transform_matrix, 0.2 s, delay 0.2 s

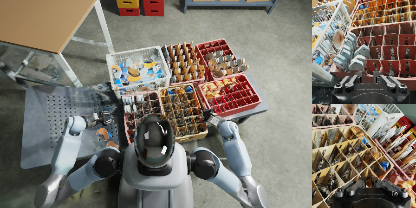R 419 -295 203, 71 37 -59, 70 -49 52, 12. L 338 274 250, 48 -52 -71, -87 -39 -30, 27. Camera -145 -10 1373, 46 1 -89, 2 -100 -1
right matrix: 0.097 0.695 0.712 0.419 0.785 -0.493 0.375 -0.295 0.612 0.523 -0.593 0.203; gripper: 0.012
left matrix: 0.122 -0.868 0.481 0.338 -0.758 -0.394 -0.519 0.274 0.640 -0.301 -0.707 0.250; gripper: 0.027

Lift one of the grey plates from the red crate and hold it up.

right matrix: -0.253 0.731 0.634 0.497 0.914 -0.035 0.405 -0.281 0.318 0.682 -0.659 0.215; gripper: 0.010
left matrix: -0.285 -0.926 0.247 0.365 -0.850 0.125 -0.512 0.248 0.443 -0.356 -0.823 0.281; gripper: 0.026
